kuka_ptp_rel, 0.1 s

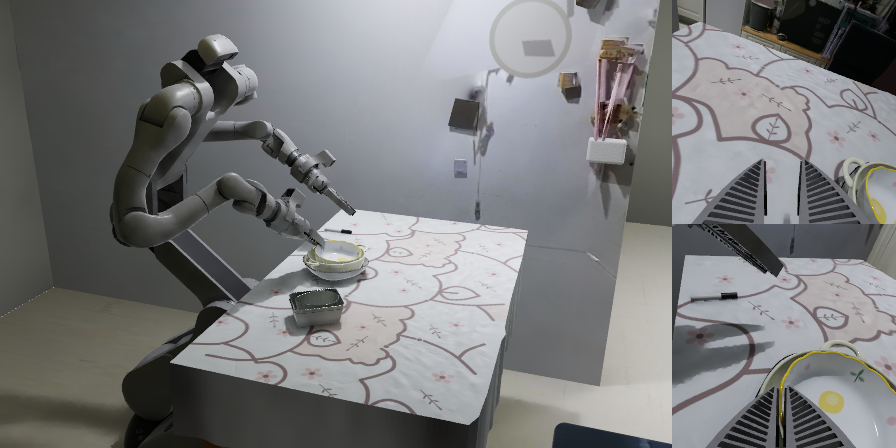R joints -64 -39 -43 -150 -6 -56 24, 276 123 78, 33 71 -62, 94 -32 14, 5. L joints 119 2 -35 -158 -51 42 -1, 308 311 126, 80 -8 -59, 13 -94 32, 33. Camera 979 -1667 842, -32 88 -34, 94 34 0

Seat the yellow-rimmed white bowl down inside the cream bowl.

R: PTP_REL {A1 0.11, A2 0.24, A3 -0.24, A4 0.04, A5 -0.28, A6 -0.39, A7 -0.17}
R: GRIP(17.4)
L: GRIP(34.0)
